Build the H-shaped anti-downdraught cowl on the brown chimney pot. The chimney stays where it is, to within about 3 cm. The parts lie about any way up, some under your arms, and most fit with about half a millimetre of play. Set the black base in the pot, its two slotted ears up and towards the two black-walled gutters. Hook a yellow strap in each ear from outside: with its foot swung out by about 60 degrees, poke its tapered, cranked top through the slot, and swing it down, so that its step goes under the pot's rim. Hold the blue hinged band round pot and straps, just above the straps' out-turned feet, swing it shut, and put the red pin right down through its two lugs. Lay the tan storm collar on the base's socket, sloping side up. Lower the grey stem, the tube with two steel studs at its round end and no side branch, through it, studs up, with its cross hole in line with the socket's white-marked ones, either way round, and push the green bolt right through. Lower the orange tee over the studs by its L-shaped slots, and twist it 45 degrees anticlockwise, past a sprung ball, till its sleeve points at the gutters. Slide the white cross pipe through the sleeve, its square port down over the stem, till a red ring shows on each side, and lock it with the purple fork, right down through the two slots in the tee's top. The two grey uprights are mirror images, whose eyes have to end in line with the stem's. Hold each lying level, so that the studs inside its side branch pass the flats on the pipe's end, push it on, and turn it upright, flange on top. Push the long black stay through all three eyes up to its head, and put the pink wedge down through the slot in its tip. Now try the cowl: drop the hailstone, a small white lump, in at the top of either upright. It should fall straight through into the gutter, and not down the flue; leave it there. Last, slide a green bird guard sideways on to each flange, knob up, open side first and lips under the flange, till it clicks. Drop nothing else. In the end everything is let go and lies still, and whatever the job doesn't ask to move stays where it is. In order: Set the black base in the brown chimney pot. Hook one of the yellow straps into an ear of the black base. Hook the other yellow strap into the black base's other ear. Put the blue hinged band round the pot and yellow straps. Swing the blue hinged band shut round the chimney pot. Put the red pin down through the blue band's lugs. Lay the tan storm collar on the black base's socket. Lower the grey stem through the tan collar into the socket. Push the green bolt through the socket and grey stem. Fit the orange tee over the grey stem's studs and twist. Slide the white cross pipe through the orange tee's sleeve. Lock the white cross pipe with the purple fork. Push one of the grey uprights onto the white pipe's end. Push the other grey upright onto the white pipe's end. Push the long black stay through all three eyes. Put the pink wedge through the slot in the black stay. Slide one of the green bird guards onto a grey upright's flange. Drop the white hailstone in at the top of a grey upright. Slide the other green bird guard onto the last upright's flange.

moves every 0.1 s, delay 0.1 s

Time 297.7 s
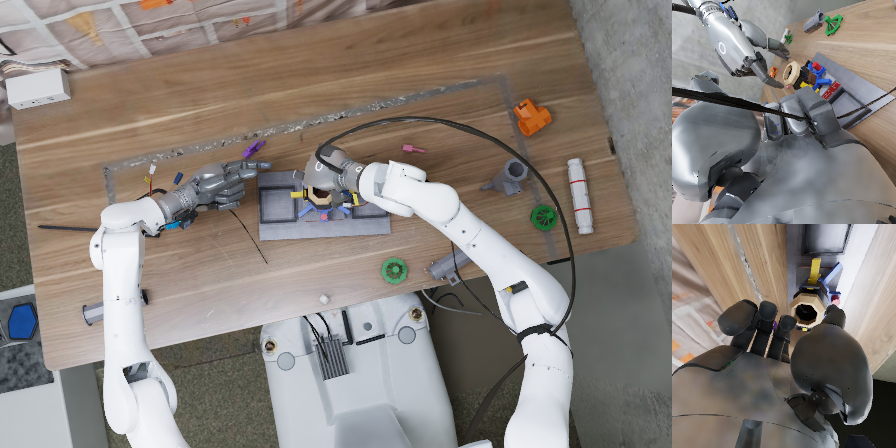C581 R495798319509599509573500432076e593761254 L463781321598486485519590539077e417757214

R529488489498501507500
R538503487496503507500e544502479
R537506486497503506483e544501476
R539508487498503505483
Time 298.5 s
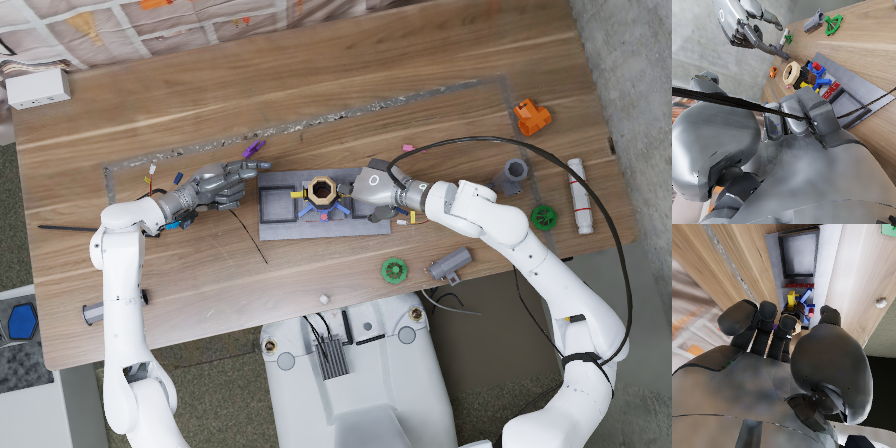C581 R517795309492600503569508428060e618761238 L463781321598486485519590539077e417757214

R536515485498504502500
R535515484498504502500
R536516485498505501500
R536516484499505500500
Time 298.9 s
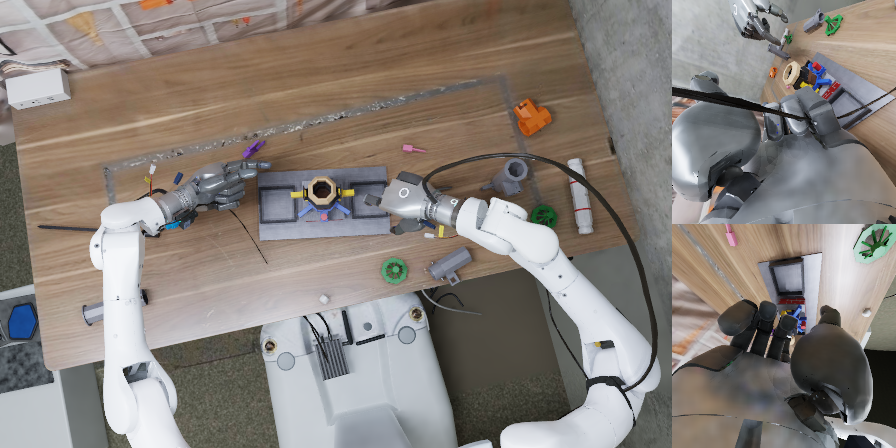C581 R530800304487599501564509424060e629759226 L463781321598486485519590539077e417757214

R535516484499505500500
R534517483499504499500
R534517484499504498500
R534517483499504498500
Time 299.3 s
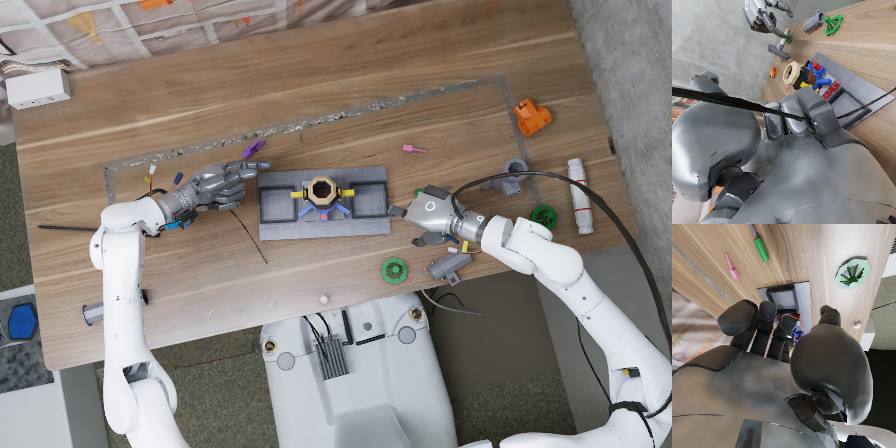C581 R542806298487599501559509420060e637754214 L463781321598486485519590539077e417757214

R533517484499504498500
R532519484499504497500
R531520485499503497500
R530519485499503497500
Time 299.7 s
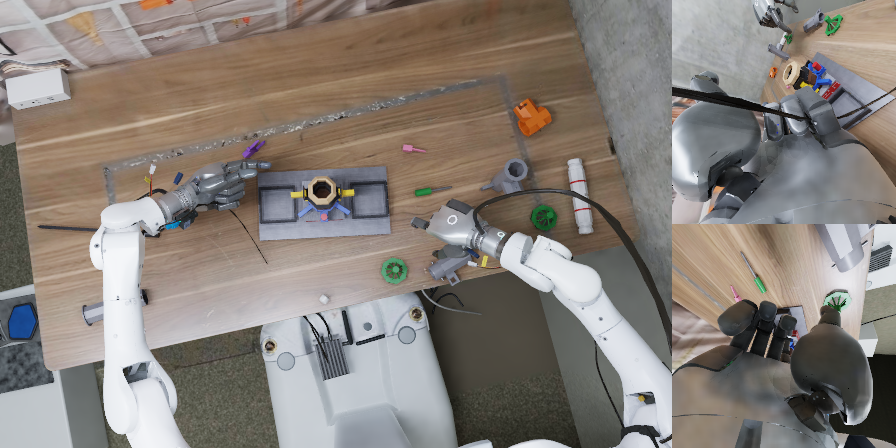C581 R555813292491600501555506417060e640752203 L463781321598486485519590539077e417757214

R529519486500503496500
R525518488500503496500
R519515489499502498500
R515511491500501498500
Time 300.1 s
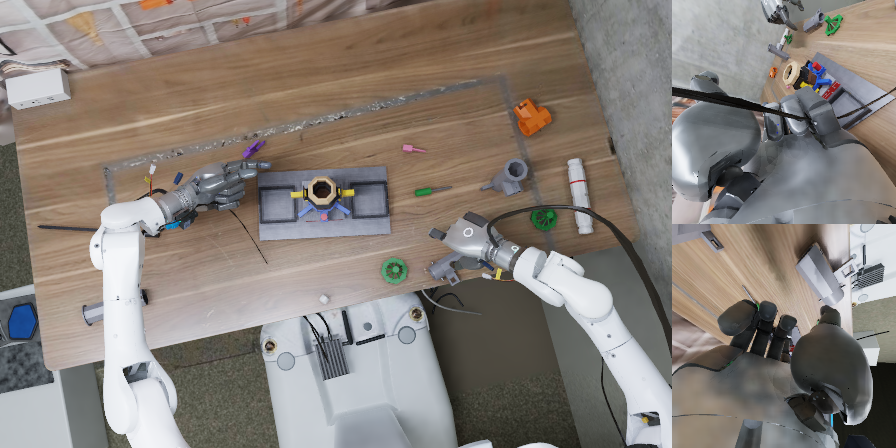C581 R565820288496600501553503415060e641753194 L463781321598486485519590539077e417757214

R512508494
R509507495500501499500
R508506496
R507506497499501499500
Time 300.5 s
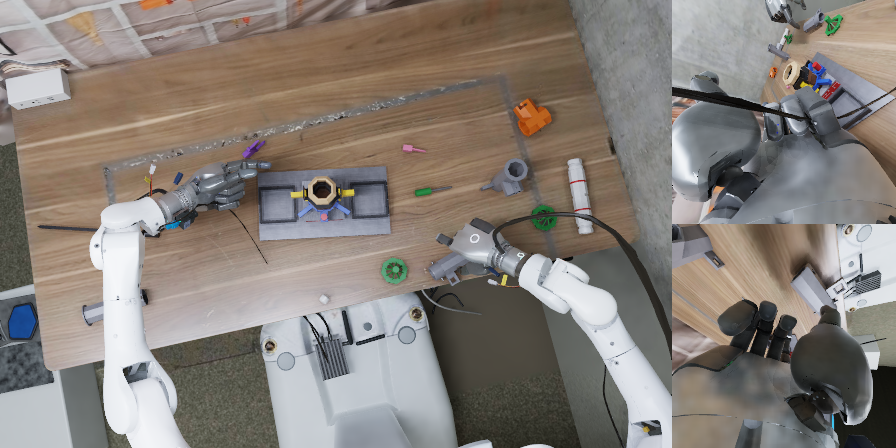C581 R570823285498600501552502414060e641754190 L463781321598486485519590539077e417757214

R507505497
R507505497500500498500
R506505497
R505504497
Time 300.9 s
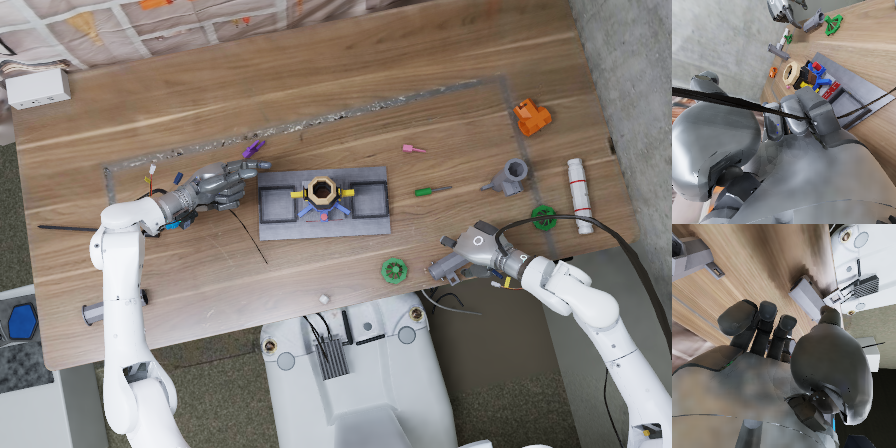C581 R572825284500600500551500414060e641754189 L463781321598486485519590539077e417757214

R503503498
R502502499
hold
hold
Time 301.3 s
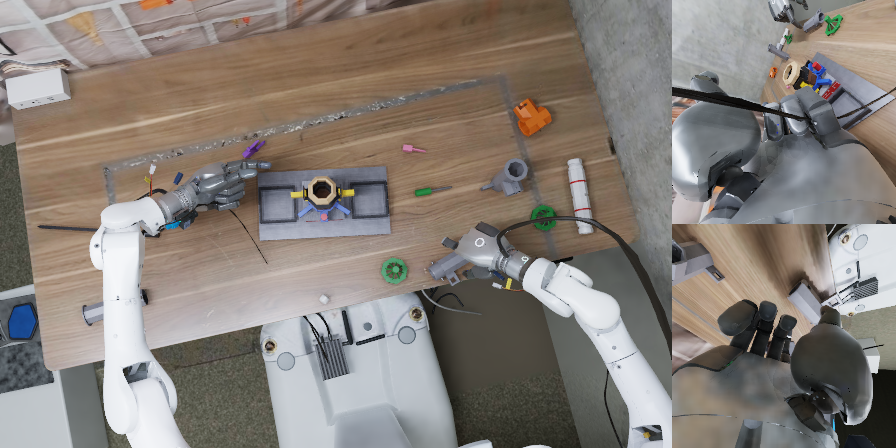C581 R573826284500600500551500414060e641754188 L463781321598486485519590539077e417757214

hold
R501509500
R501517500500501499500
R500515499
R498512499
R499512501
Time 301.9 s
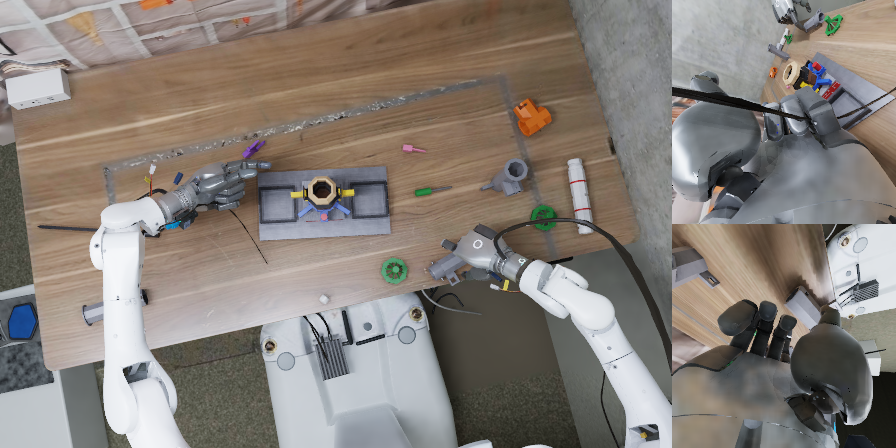C581 R573831283501600500550500414060e640755188 L463781321598486485519590539077e417757214

R500512500
R499509500
R499507501
R499507501
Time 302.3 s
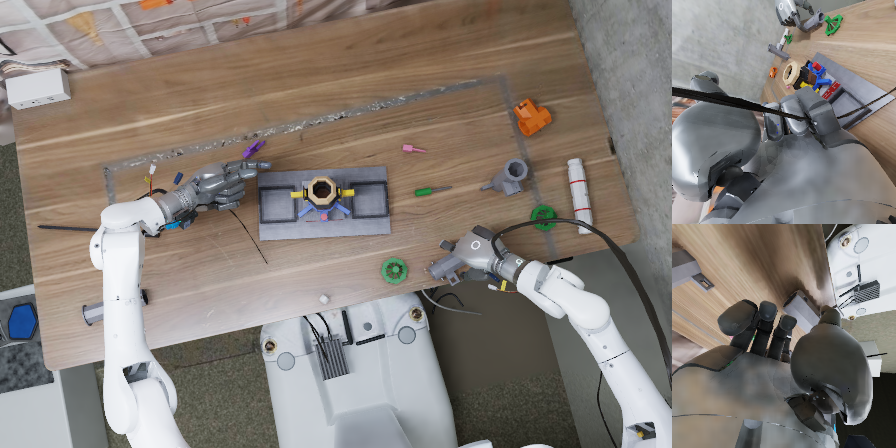C581 R573835283501600500550500414060e640756189 L463781321598486485519590539077e417757214

R500506501
R500506501500500500494
R500507501500500500494
R499505500
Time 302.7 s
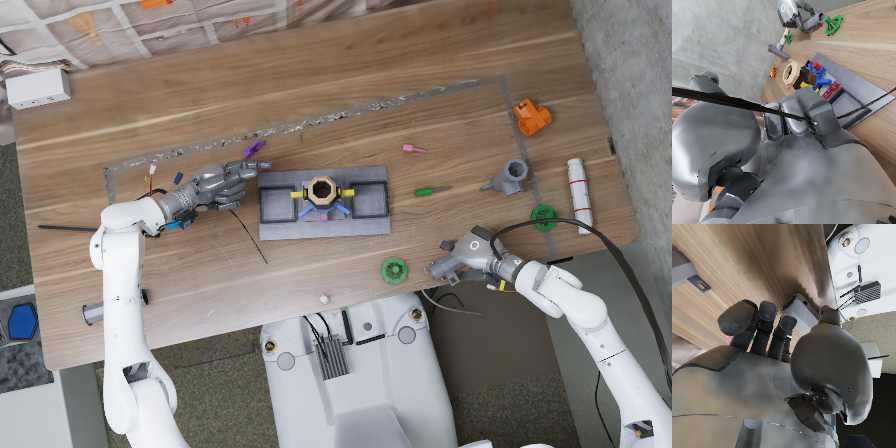C581 R573838284501600500550500414057e639757189 L463781321598486485519590539077e417757214

R499502500
hold
hold
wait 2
R500500500500500500460
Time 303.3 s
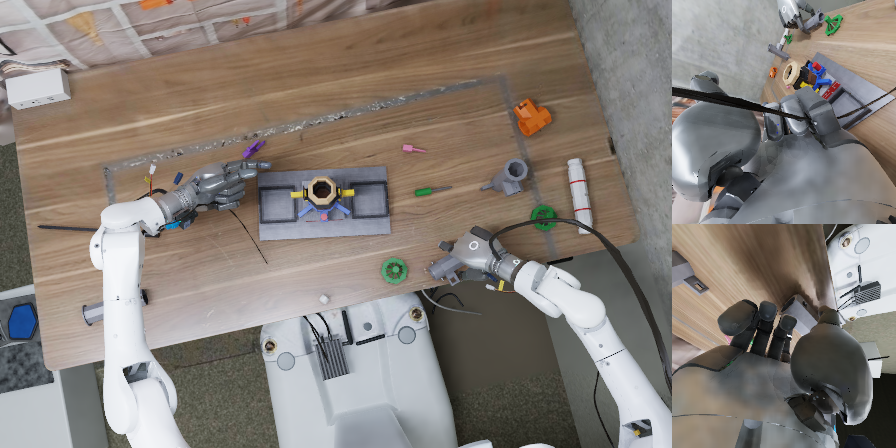C581 R573839284501600500550500414055e639758189 L463781321598486485519590539077e417757214

R500500500500500500460
R500500500500500500465
R500500500500500500465
R500500500500500500465
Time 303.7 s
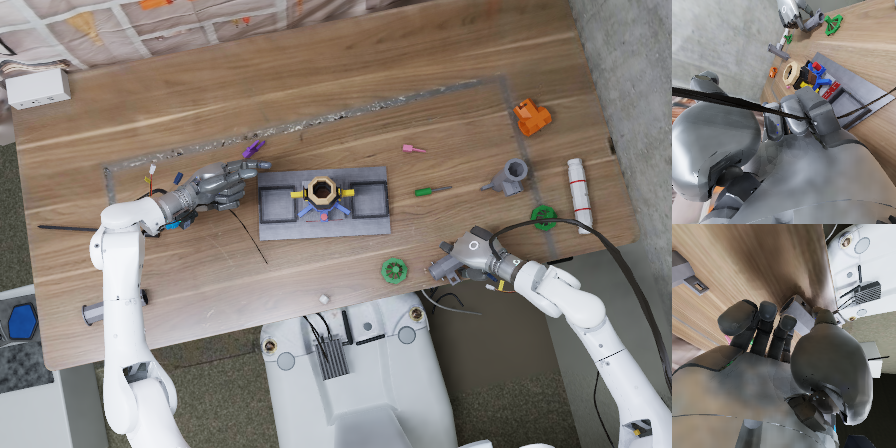C581 R573839284501600500550500414037e639758189 L463781321598486485519590539077e417757214

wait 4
R500489500
R500478500
R500473501
R501474501
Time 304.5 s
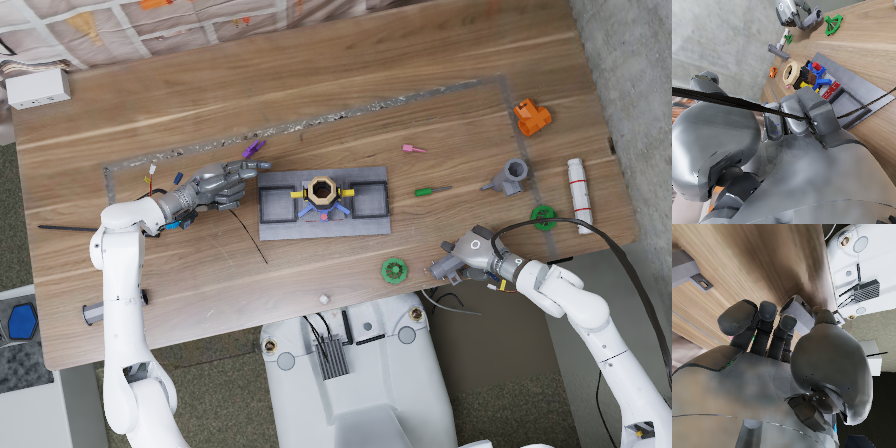C581 R573834284500600500550500413037e640757189 L463781321598486485519590539077e417757214

R501485500
R500494501
hold
hold
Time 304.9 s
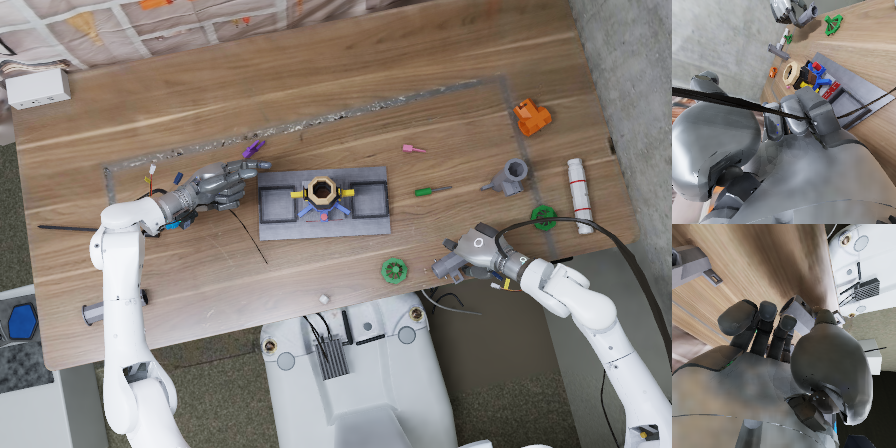C581 R573829284501600500550500413037e640755188 L463781321598486485519590539077e416757214

L503500499503500505500
L507499498505500510500
L511496496507500515500
L513495496509500517500
L514495495510501517500
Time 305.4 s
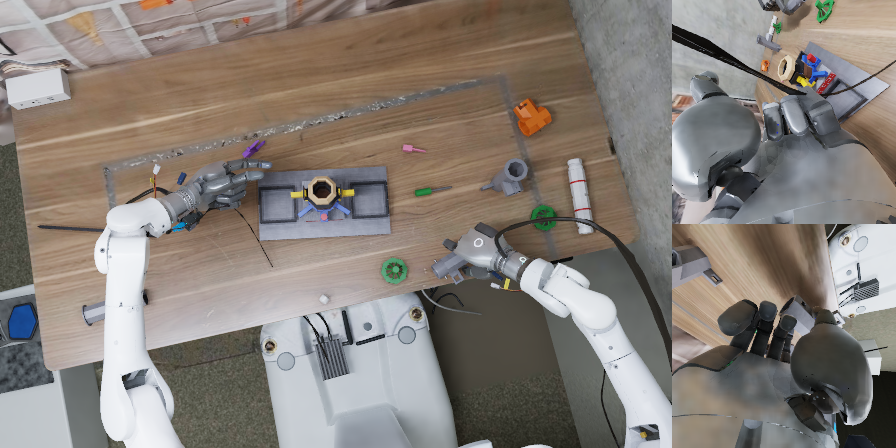C581 R573829284501600500550500414037e641755188 L466781321599503485504589545077e415758211

L515496494509501517500
L515496495510501517483
L515495495511502517483
L515496494510502516492
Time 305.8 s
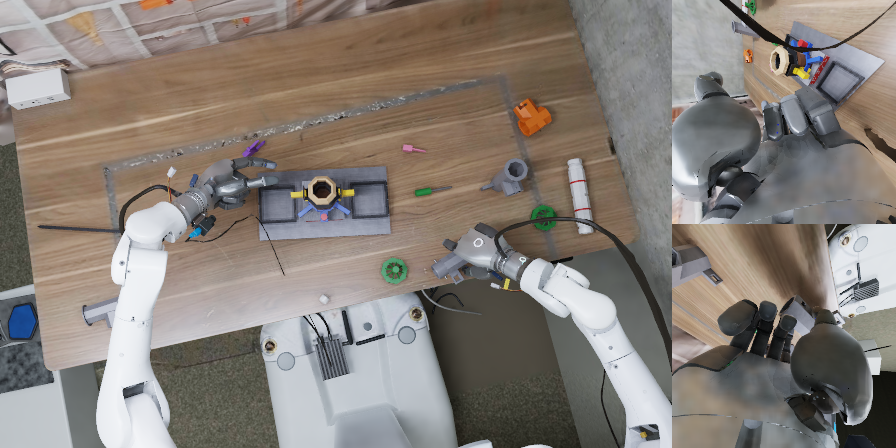C581 R573829284501600500550500414037e641755188 L470780319595529487483580557065e413759207

L516497494510502516500
L516497494511503516500
L517497494511503516500
L517498494511503516500
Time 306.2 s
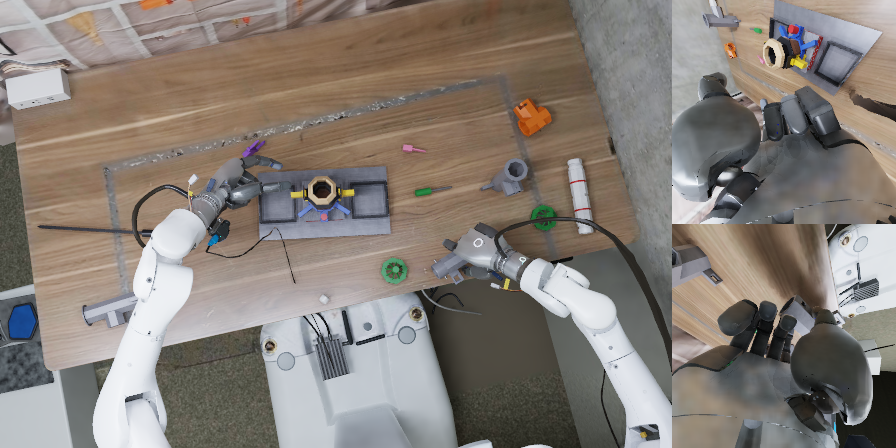C581 R573829284501600500550500414037e641755188 L475779318585551492467565569061e412759205

L517498493511503515500
L516498494512504515500
L517498494512504515500
L518499493512505515500
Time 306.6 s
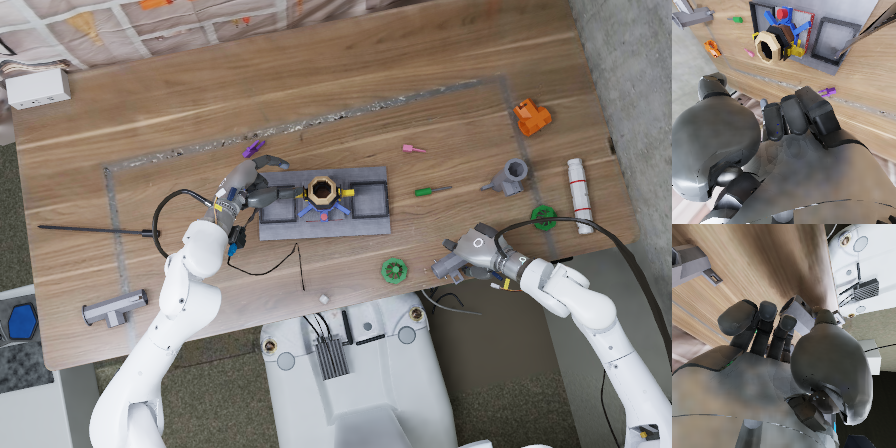C581 R573829284501600500550500414037e641755188 L480778317572570500457544579061e410758204

L518498493512505515500e494491500
L517499493512505514500
L517499494512506514500
L517500493512506514500
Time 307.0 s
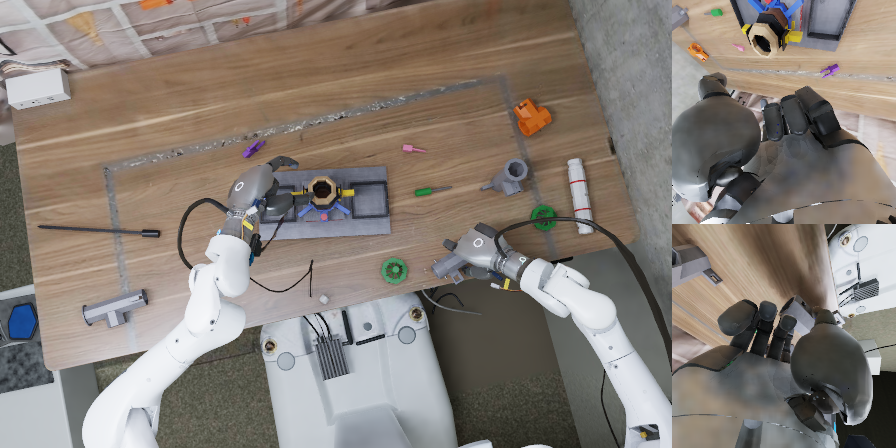C581 R573829284501600500550500414037e641755188 L485777315556582510455520587061e409755204

L517500493512506514500
L518501492512507513500
L517501493512507513500
L516502493512507513500
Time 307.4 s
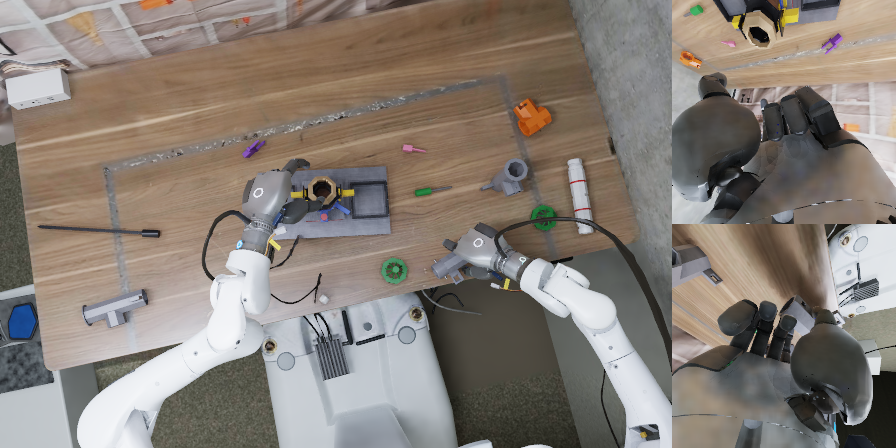C581 R573829284501600500550500414037e641755188 L490776314540589523460495592061e408753204

L517502493512507513500
L517503492512508513500
L517503492512508512500
L516504492511508512500
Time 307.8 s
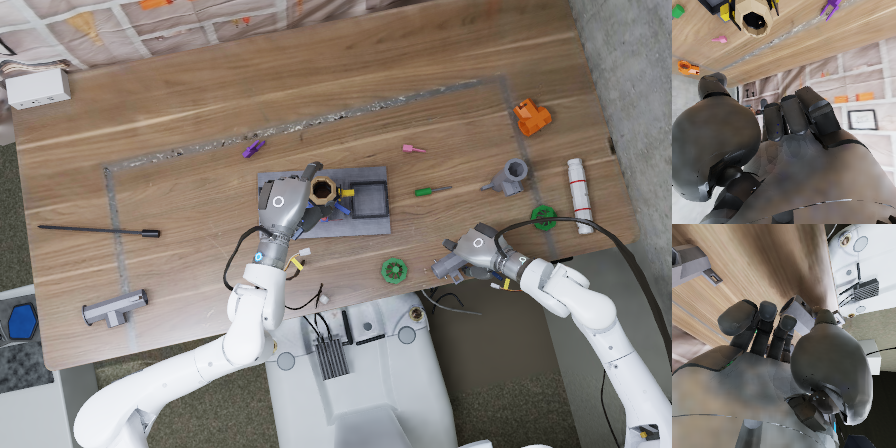C581 R573829284501600500550500414037e641755188 L495774312527589537472470591061e407751205

L515504493511509512500
L515503494511509512500
L513504495511509512500
L514504494511509512500
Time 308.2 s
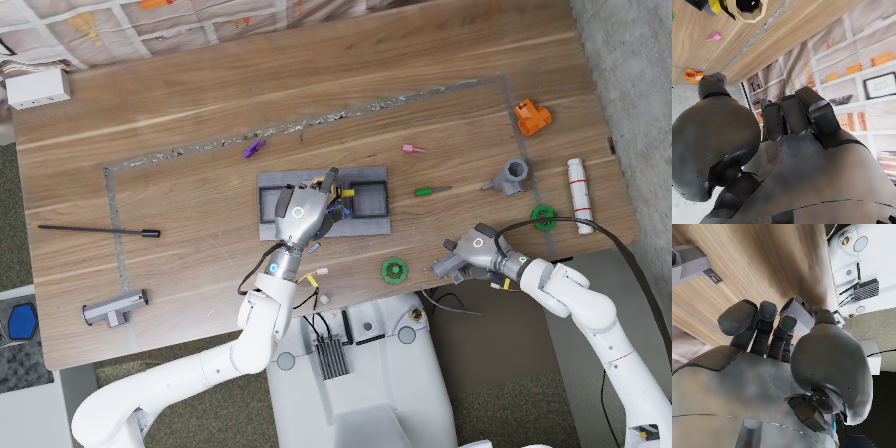C581 R573829284501600500550500414037e641755188 L501774310517585551489451586061e406749205

L512504495511509512500
L513504495511509512500
L512503496511509512500
L512502496511510512500
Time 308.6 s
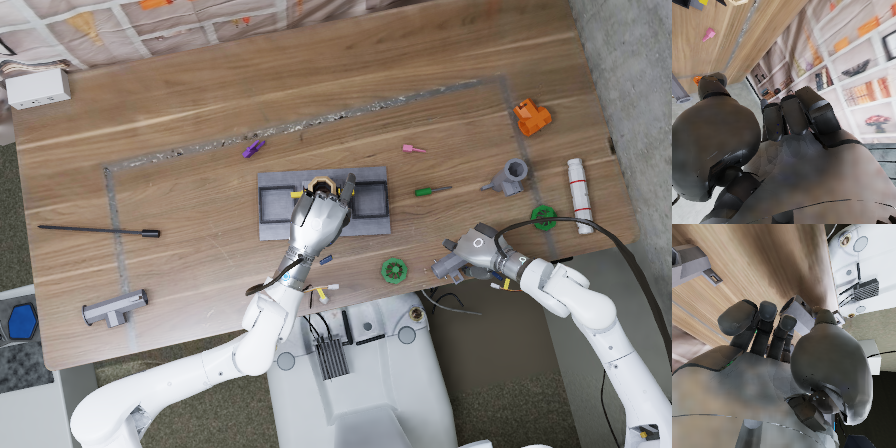C581 R573829284501600500550500414037e641755188 L507773308511577563509436576061e406748205

L511501497511510512500
L511501498511510512500
L512501497511511512500
R494492505500500506490 L512501497511511512500
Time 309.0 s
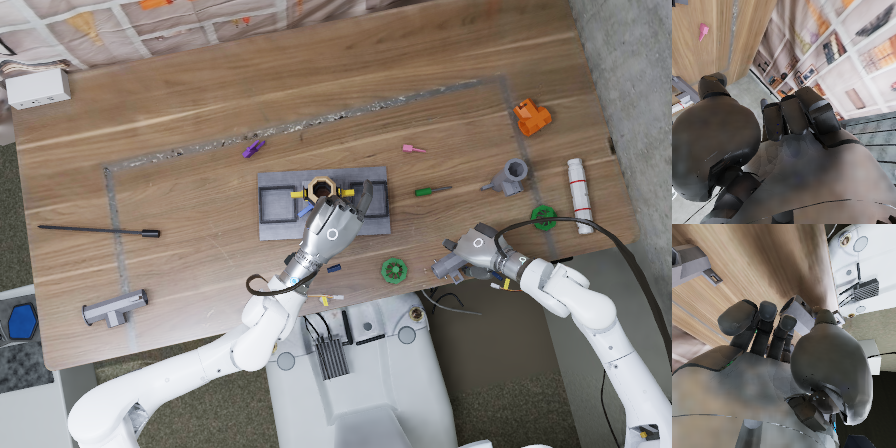C581 R573829284501600500550500414037e640755189 L512773307509567574531428562061e405746206

R489484510500500511490 L511501498511510512500
R487478517500501514490 L512500498510510512500
R485475519500501516490 L513500497509511511500
R490484514500501511490 L508499499506507507500
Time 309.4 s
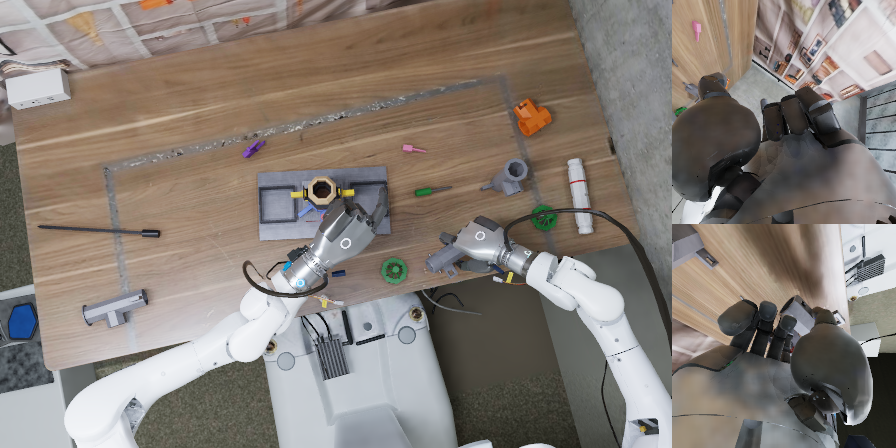C581 R568822288485599500550508414037e640756191 L517773305511557582551427544061e405743207

R491485514500501511490 L507499500506507508500
R485479515500501514490 L512498498508510510500
R490484513500501510490 L509498499506507507500
R489484513500502511490 L508498499506507507500
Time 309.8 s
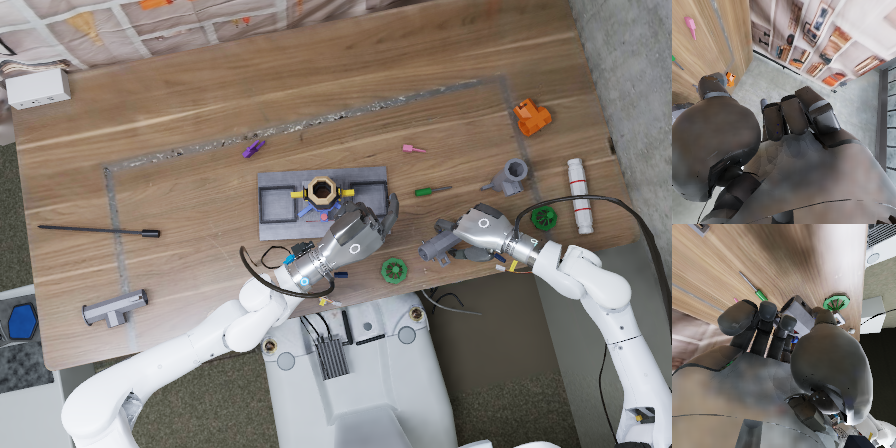C581 R563814293468595500547516413037e639758195 L521772304514550585564430531061e405740210

R485479515500502515490 L512499497508509510500
R488484513500502512490 L509498498506507508500
R489485514500502511490 L509498499506507508500
R484479515500502515490 L511498498508509510500
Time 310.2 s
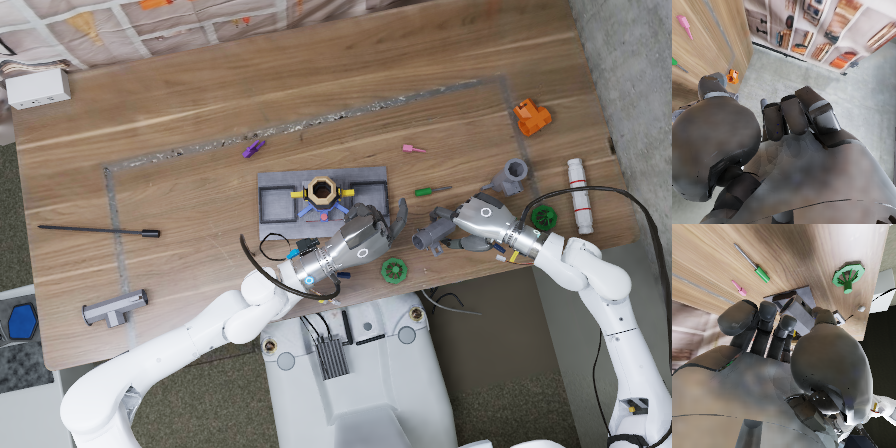C581 R558807298453588501542523412037e637761198 L524772303518544588574435517061e406738212

R488483513500502511490 L509498499505507508500
R488484513500502511490 L509498499505507508500
R484478516500503515490 L512498498507509510500
R487483512500502512490 L510497498505507508500
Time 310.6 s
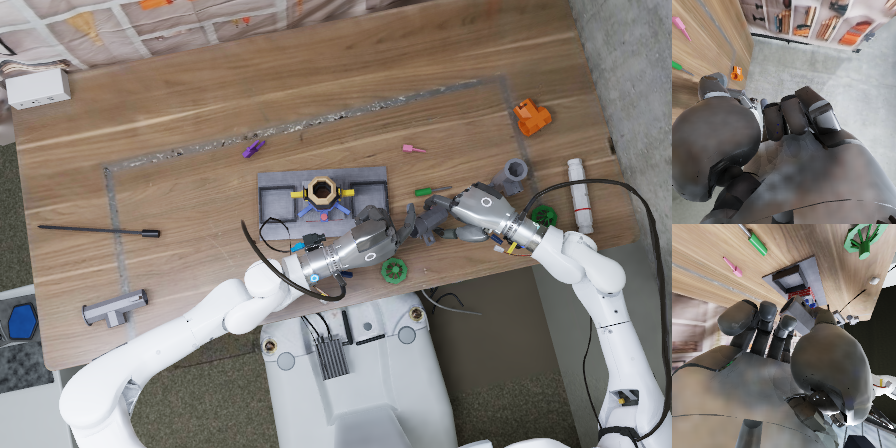C581 R553799303438579502535530411037e634764201 L528772302523539589583444503061e407734216

R486483513500502511490e493508508 L507497500504505506500
R484479515500503514490 L507498499504505506500e503497506
R487483513500503511490 L506499499503504505500
R489487510500502509490 L503498500502502502500
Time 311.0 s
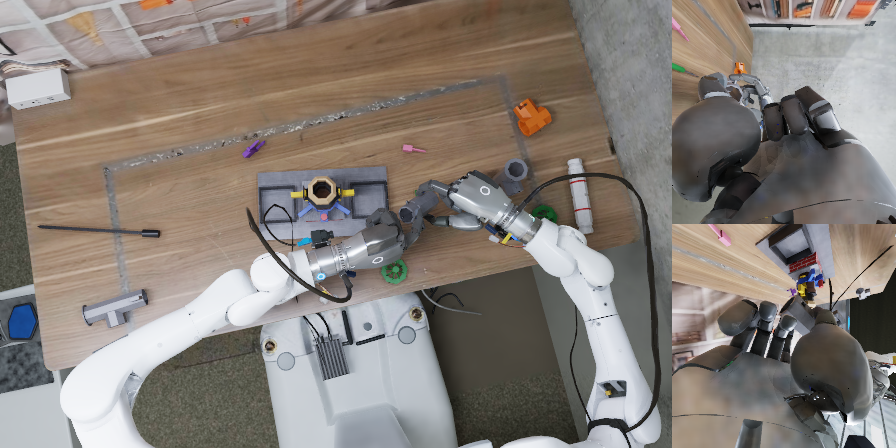C581 R547791308426567505527536411037e630768205 L531771301526536589588452494061e408732219

R489486511500503509490
R489486510500503509490
R491489508500502508490
R493492505500501506490
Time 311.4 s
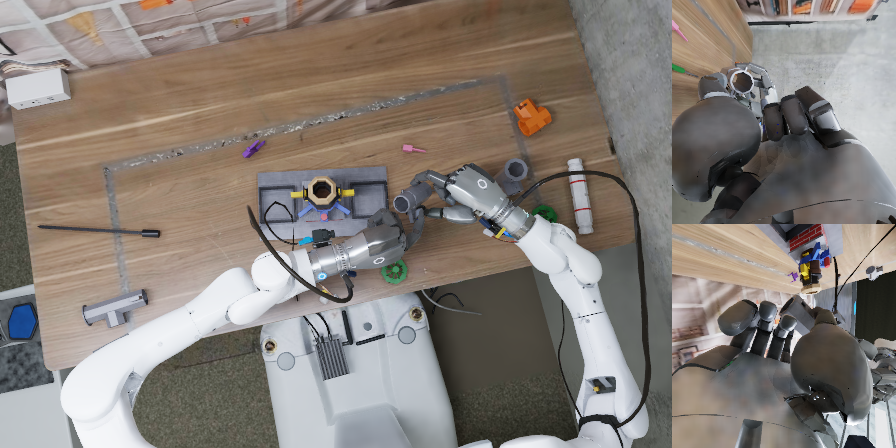C581 R543786312419558507519539410037e627772206 L532771301527536590588453492061e408732219

R495494505500501504490
R496495504500501504490
R496494505500501504490
R496495504500501504490
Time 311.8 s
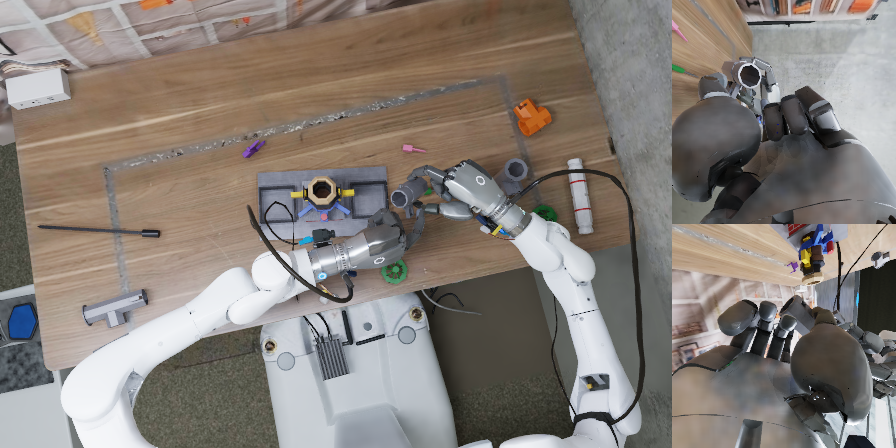C581 R541784314416554508516540410037e625774207 L532771301527535590588453492061e408732219

R496494504500501504490
R496495504499502504490
R498498503
hold
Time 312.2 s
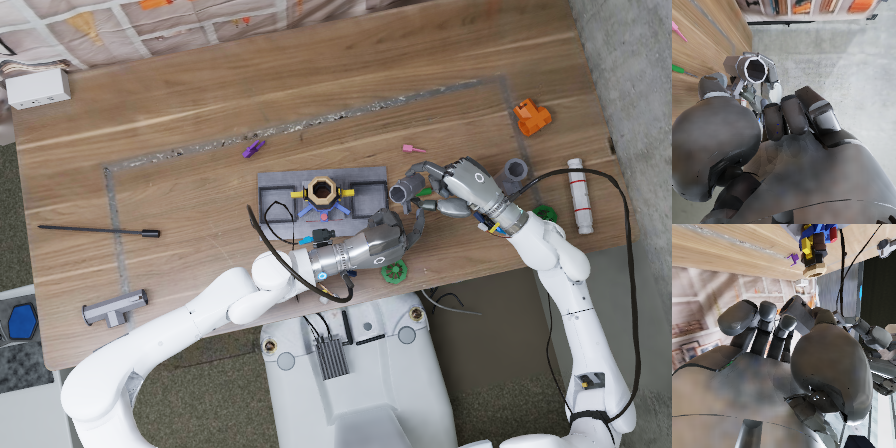C581 R540781315414550510513540409037e624775207 L532771301527535590588453492061e408732219

hold
hold
L502503510499501499500
L505506518
L502505516500500499500
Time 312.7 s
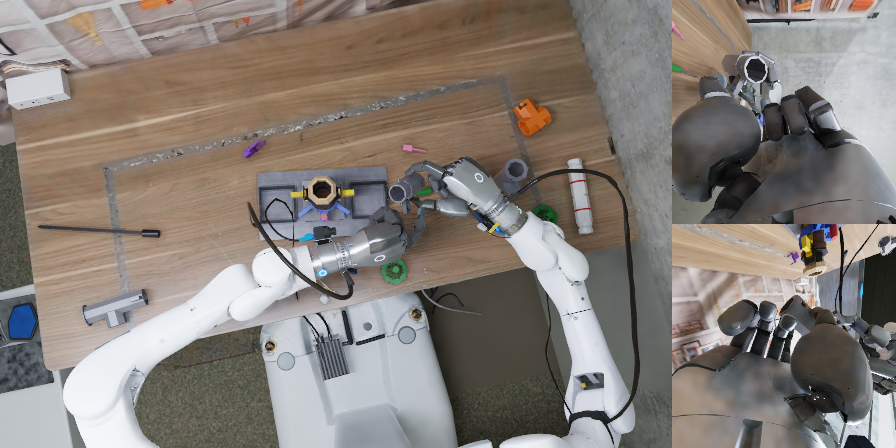C581 R540781315414549510513540409037e624775207 L533771303528535589588452491061e409732220

L502505513
L503506512499501499500
L503505511
L501505510
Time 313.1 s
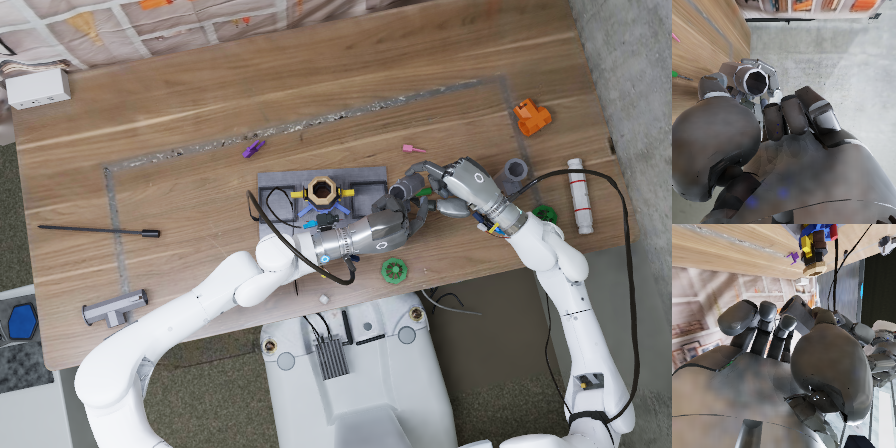C581 R540782315414549510512540409037e623775207 L534773308530535589587452490061e413733224

L501504508
L502504507
L501504506
L501504506500500499494
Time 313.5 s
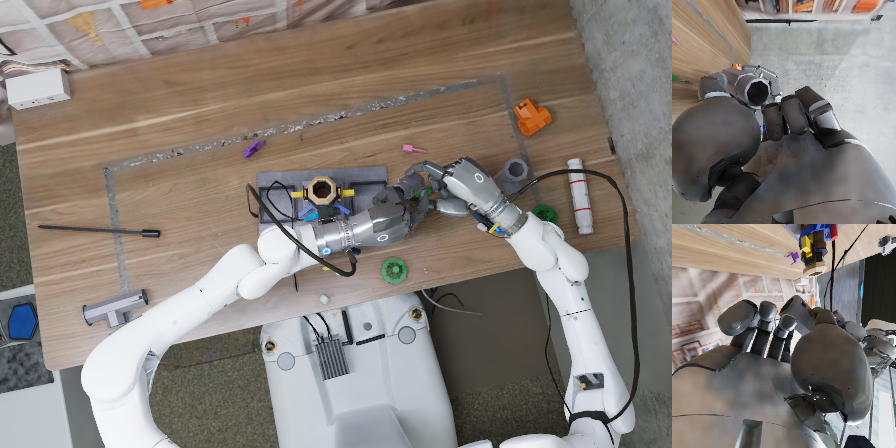C581 R540782315414549510512540409037e623775207 L535774311530535589587452490061e415734226

L502504506500500499494
L501503505
L500501502
hold
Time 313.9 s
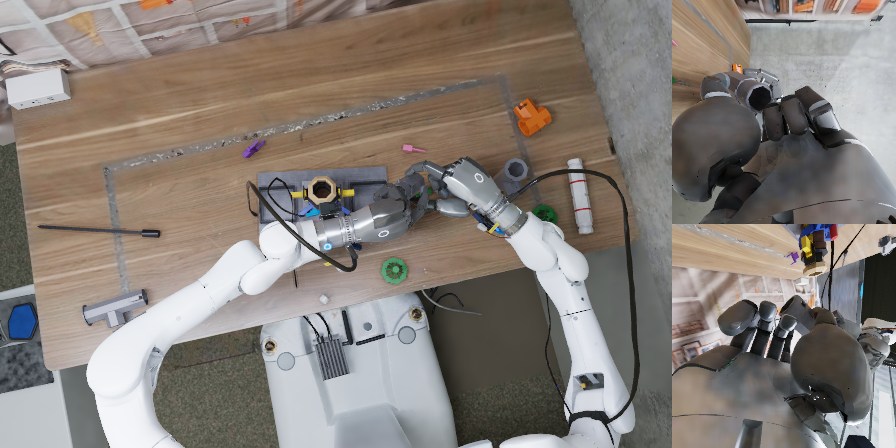C581 R540782315414549510512540409037e623775207 L536775313530535589587451490055e416735227

hold
hold
L500501500500499500460
L500501500500499500460
L501500499500500500466
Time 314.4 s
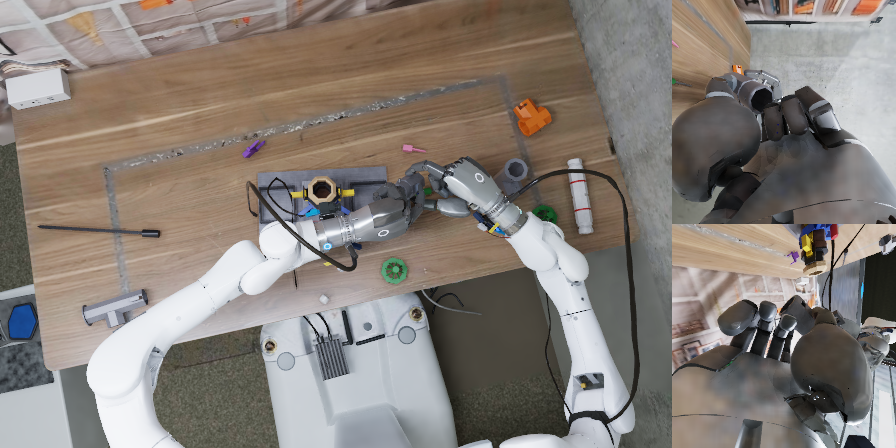C581 R540781315413549510512540409037e623775207 L535775313530535589587451490037e416735227

L501500499499500500466
L500500499499500500466
hold
hold
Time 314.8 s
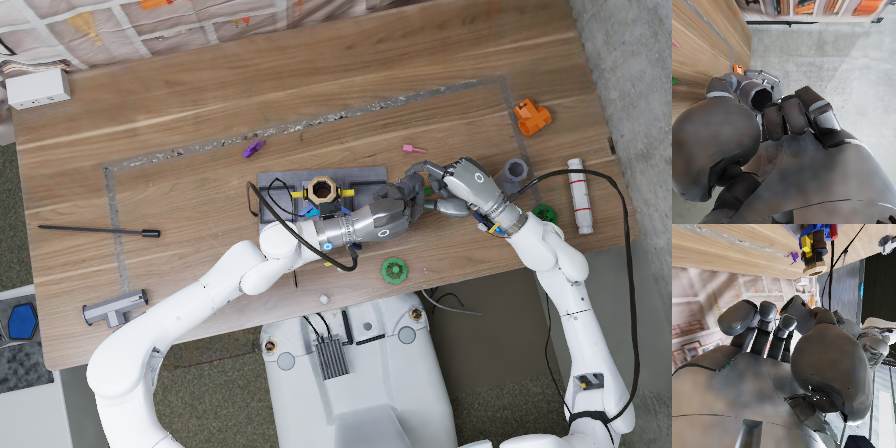C581 R540781315413549510512540409037e623775207 L535775313530536589587451491037e416735227

hold
hold
R500500500500500499506
hold
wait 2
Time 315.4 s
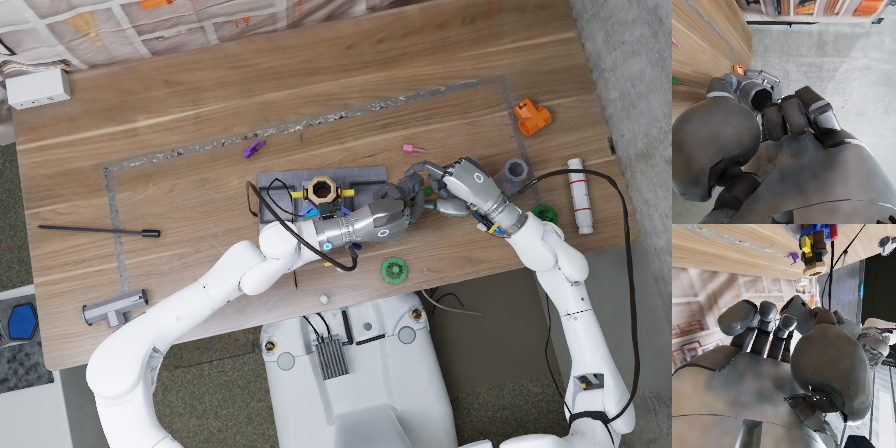C581 R540781315414550510513540409037e624775207 L535775313529536589587451491037e416735227

hold
R500500500500499500514
R500500500500500500514
R500500500500500500507
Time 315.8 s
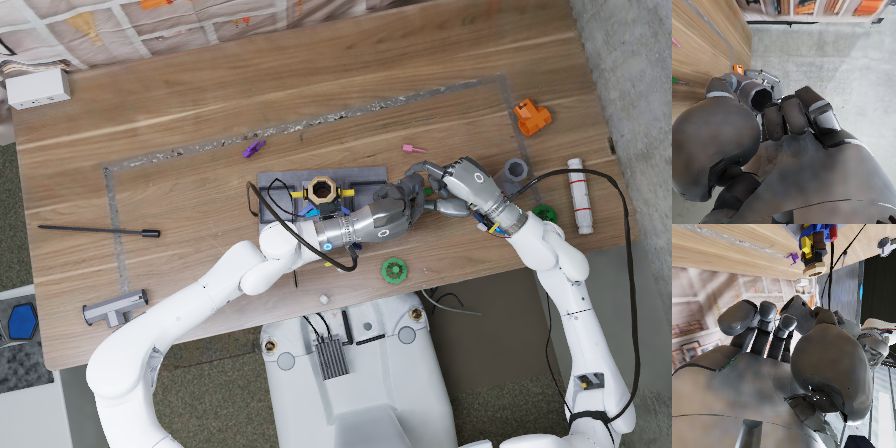C581 R540782315414550510513540409042e624775207 L535775313530536589587451491037e416735227

hold
hold
R501499501
R501499501500500501509
R501499501500500501509
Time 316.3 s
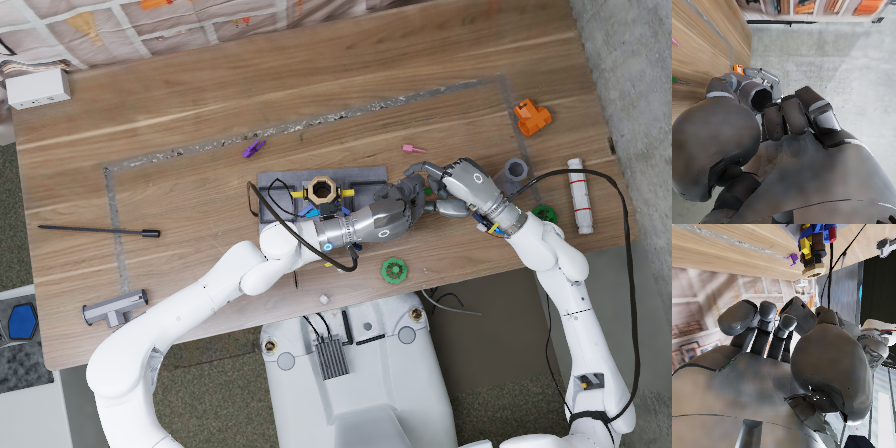C581 R540782315414550509513540409048e624775207 L536775313530536589587451491037e416735227

R500499501500500500505
hold
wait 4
R507495499
R515491499
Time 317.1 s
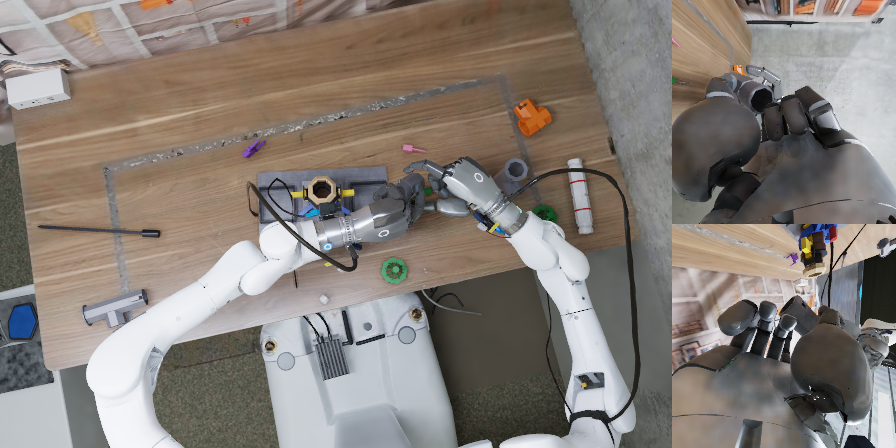C581 R540781315414550509513540409054e624775207 L535775313530536589587451491037e416735227

R513493499
R512496499
R512496498
R512495499
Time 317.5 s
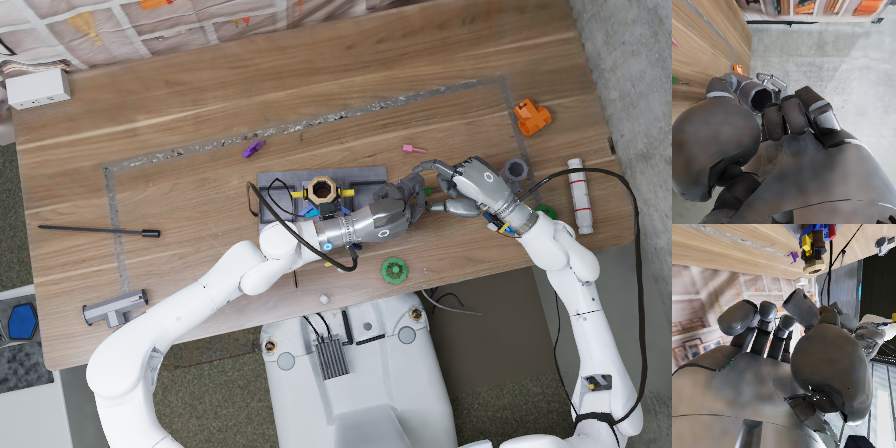C581 R545778315414550509514540409054e626773207 L535775313530536589587451491037e416735227

R510497500
R508498500
R508497500
R508497499
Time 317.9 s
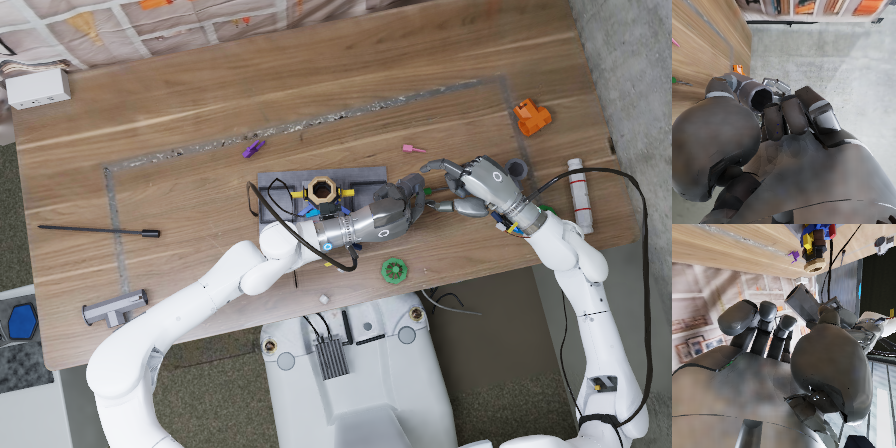C581 R548776314414550509514540409054e628771206 L535775313530536589587451491037e416735227

R509497499
R508498499
R505499500
R502501500
